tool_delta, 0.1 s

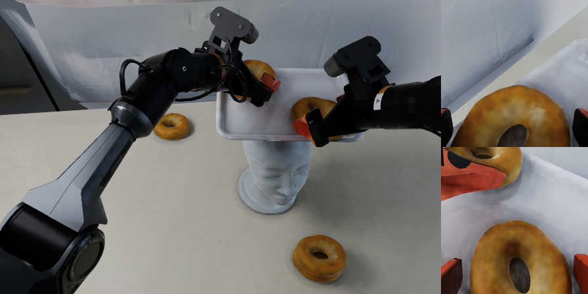R 173 409 387, -39 72 58, 83 0 55, 99. L 59 409 491, 59 50 63, 73 0 -69, 99. Camera 727, 0 79 61, 100 0 0

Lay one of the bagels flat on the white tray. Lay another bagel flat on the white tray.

R501500496500500500501 L502501495500500500501
